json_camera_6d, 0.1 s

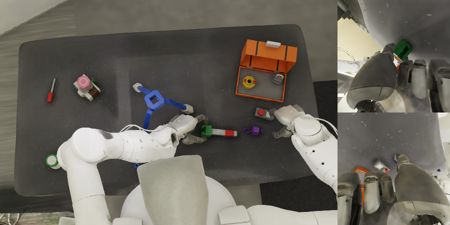R 402 51 1509, -5 35 93, -1 94 -35, 52, tips -53 -67 198, -50 -127 197, -23 -77 97, -4 -81 91, 15 -88 82. L 134 72 1533, 62 28 73, 10 -95 29, 51, tips -49 68 200, -47 129 199, -21 75 100, -1 76 94, 18 83 84. Camera 1538, 0 -24 -97
{"right": {"position": [0.402, 0.051, 1.509], "rotation": [0.999, 0.025, 0.046, -0.007, 0.936, -0.353], "gripper": 0.052, "thumb": [-0.053, -0.067, 0.198], "index": [-0.050, -0.127, 0.197], "middle": [-0.023, -0.077, 0.097], "ring": [-0.004, -0.081, 0.091], "little": [0.015, -0.088, 0.082]}, "left": {"position": [0.134, 0.072, 1.533], "rotation": [-0.781, 0.103, 0.616, 0.098, -0.953, 0.285], "gripper": 0.051, "thumb": [-0.049, 0.068, 0.200], "index": [-0.047, 0.129, 0.199], "middle": [-0.021, 0.075, 0.100], "ring": [-0.001, 0.076, 0.094], "little": [0.018, 0.083, 0.084]}}

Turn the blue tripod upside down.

{"right": {"position": [0.402, 0.050, 1.509], "rotation": [0.999, 0.025, 0.046, -0.007, 0.936, -0.353], "gripper": 0.053, "thumb": [-0.053, -0.067, 0.198], "index": [-0.050, -0.127, 0.197], "middle": [-0.023, -0.077, 0.097], "ring": [-0.004, -0.081, 0.091], "little": [0.015, -0.088, 0.082]}, "left": {"position": [0.127, 0.068, 1.526], "rotation": [-0.782, 0.104, 0.614, 0.097, -0.954, 0.285], "gripper": 0.054, "thumb": [-0.049, 0.068, 0.200], "index": [-0.047, 0.129, 0.199], "middle": [-0.021, 0.075, 0.100], "ring": [-0.001, 0.076, 0.094], "little": [0.018, 0.083, 0.084]}}
